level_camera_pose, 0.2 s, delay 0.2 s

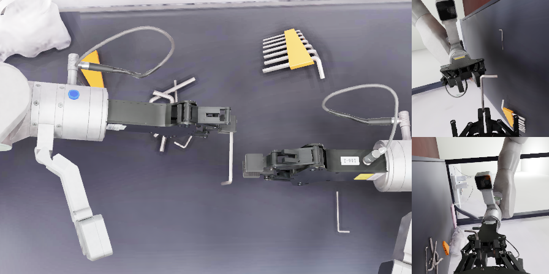R 31 588 111, -100 -9 -1, 9 -99 7, 20. L -3 596 160, 95 31 0, -31 95 7, 3. Camera 720, -4 97 24, 100 4 0
R508647278400491499509401507020 L499649290595531500469595507003

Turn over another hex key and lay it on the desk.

R507648278401488499512401503020 L499648288599515500485599503000
